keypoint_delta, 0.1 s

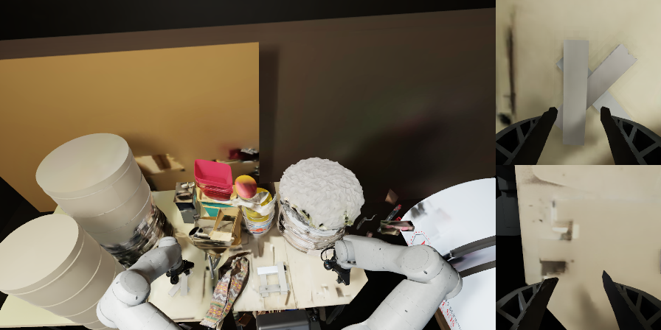R 361 1175 436, 0 100 0, -8 0 100, 50. L -353 1184 446, -1 100 2, -99 -1 -15, 47. Camera 1275, -2 71 70, 100 3 0

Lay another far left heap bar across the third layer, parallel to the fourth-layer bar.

R500500500500500496500500505 L500508500496500500505500501
